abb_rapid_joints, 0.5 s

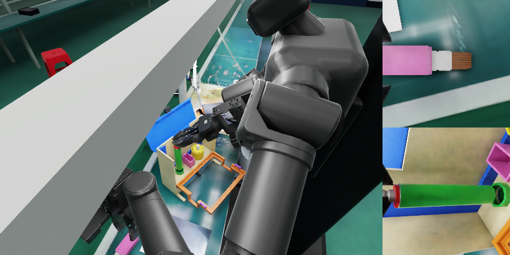R joints -20 -23 67 -139 114 -40 84, 302 94 226, 77 32 -55, -38 93 0, 14. L joints -12 63 -37 -114 141 -31 80, 347 382 63, 2 14 -99, 99 -14 0, 50. Camera 47 545 788, 29 -67 -69, -92 -40 0
T_ROB_R: MoveAbsJ [-20.4,-23.4,67.3,-138.8,113.7,-40.3,84.4], vmax, fine, tool0;
T_ROB_R: g_MoveTo 13.6;
T_ROB_L: MoveAbsJ [-12.1,62.6,-37.4,-114.5,141.1,-31.0,80.3], vmax, fine, tool0;
T_ROB_L: g_MoveTo 49.9;

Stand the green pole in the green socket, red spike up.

T_ROB_R: MoveAbsJ [-23.7,-20.0,67.5,-136.0,108.5,-46.6,87.1], vmax, fine, tool0;
T_ROB_R: g_MoveTo 0.0;
T_ROB_L: g_MoveTo 50.4;
